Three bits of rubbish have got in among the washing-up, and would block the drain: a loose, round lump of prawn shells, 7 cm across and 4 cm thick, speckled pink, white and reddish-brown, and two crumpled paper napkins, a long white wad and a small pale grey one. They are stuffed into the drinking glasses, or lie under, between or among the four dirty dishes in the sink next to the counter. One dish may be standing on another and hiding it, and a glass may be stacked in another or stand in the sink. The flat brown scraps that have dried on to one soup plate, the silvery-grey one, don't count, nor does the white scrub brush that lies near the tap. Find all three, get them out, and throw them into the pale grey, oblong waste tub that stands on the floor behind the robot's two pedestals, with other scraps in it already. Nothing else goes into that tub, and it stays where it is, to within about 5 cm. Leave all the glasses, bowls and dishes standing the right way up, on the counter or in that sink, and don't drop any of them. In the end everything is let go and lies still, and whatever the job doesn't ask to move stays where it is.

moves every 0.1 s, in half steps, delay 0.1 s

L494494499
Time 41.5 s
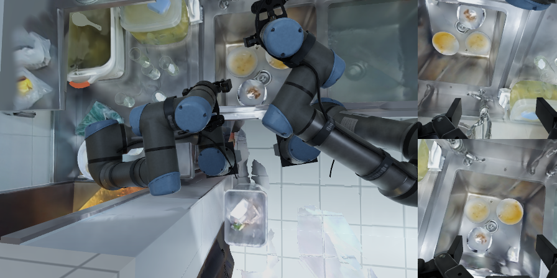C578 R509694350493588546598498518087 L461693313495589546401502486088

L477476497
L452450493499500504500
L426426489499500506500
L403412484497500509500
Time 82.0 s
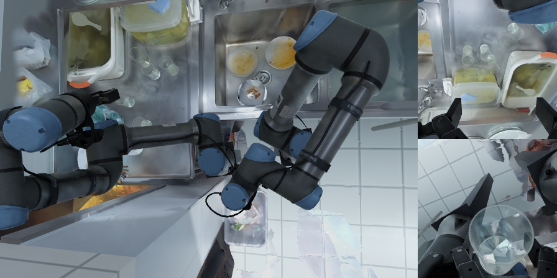C578 R496739239517598513409510540064 L385655300480588542402485485088

R458426599473512522490
R454426602473512524490
R446428599476514526490
R444426597476514528490
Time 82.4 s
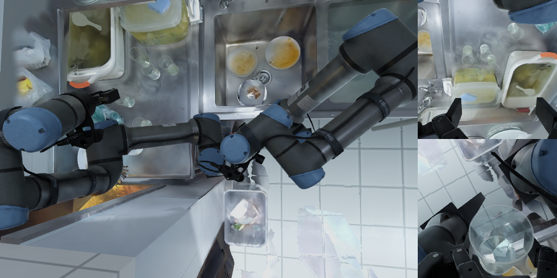C578 R489726257503600495411505546064 L385655300480588542402485485088

R439428594478514530490
R439426594478512532490
R437426592481512533490
R437426594481512533490
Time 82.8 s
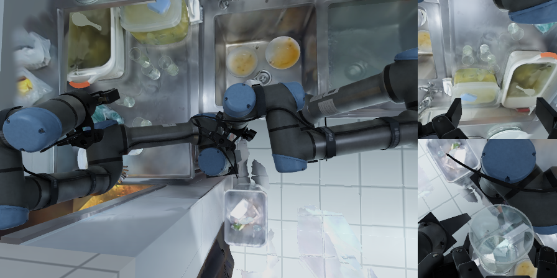C578 R478713275484597481415496553064 L385655300480588542402485485088

R435426593479510533490
R435426595479510533490
R458452559487506522490
R483480525496502511490
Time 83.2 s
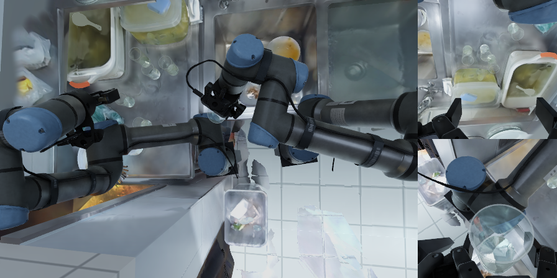C578 R466700291463588471421487560064 L385655300480588542402485485088

hold
hold
hold
R492498503
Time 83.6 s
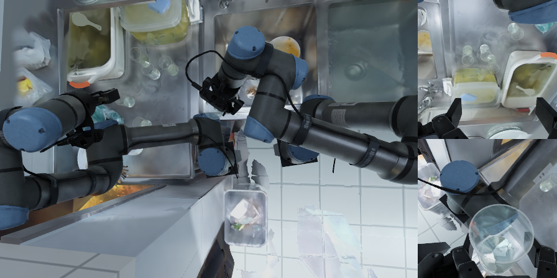C578 R465699293461587470421486560064 L385655300480588542402485485088

R467504509498502502490
R432512518494504503490
R395520530491508505490
R366532538489508506490
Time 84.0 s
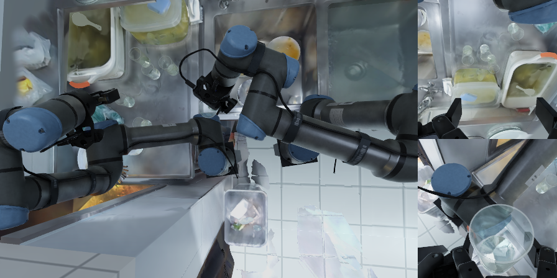C578 R457700295459586469422486561064 L385655300480588542402485485088

R343550546487510508490
R330570552483510509490
R325590558481512509490
R327610560481510509490
